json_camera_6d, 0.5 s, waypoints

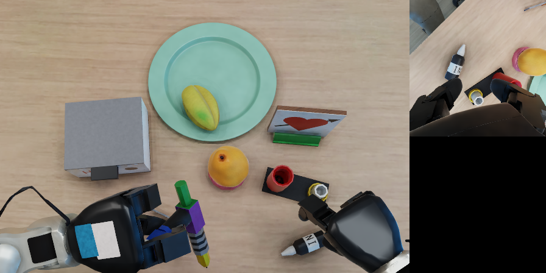R 170 136 606, -27 12 96, -67 -73 -10, 39, tips -9 56 135, -10 104 129, -46 39 61. L -43 117 518, 60 -5 80, 80 5 -60, 23, tips 2 69 124, 3 100 130, 44 45 57. Camera 728, -2 -27 -96
{"right": {"position": [0.170, 0.136, 0.606], "rotation": [-0.688, 0.671, -0.277, -0.675, -0.732, -0.096], "gripper": 0.039, "thumb": [-0.009, 0.056, 0.135], "index": [-0.010, 0.104, 0.129], "middle": [-0.046, 0.039, 0.061]}, "left": {"position": [-0.043, 0.117, 0.518], "rotation": [0.007, -0.998, -0.066, 0.797, 0.046, -0.602], "gripper": 0.023, "thumb": [0.002, 0.069, 0.124], "index": [0.003, 0.100, 0.130], "middle": [0.044, 0.045, 0.057]}}

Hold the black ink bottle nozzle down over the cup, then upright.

{"right": {"position": [0.189, 0.168, 0.654], "rotation": [-0.863, 0.491, 0.118, -0.449, -0.853, 0.265], "gripper": 0.046, "thumb": [-0.009, 0.056, 0.135], "index": [-0.010, 0.103, 0.129], "middle": [-0.046, 0.039, 0.061]}, "left": {"position": [-0.043, 0.117, 0.518], "rotation": [0.008, -0.998, -0.068, 0.797, 0.047, -0.602], "gripper": 0.001, "thumb": [0.002, 0.069, 0.124], "index": [0.003, 0.100, 0.130], "middle": [0.044, 0.045, 0.057]}}
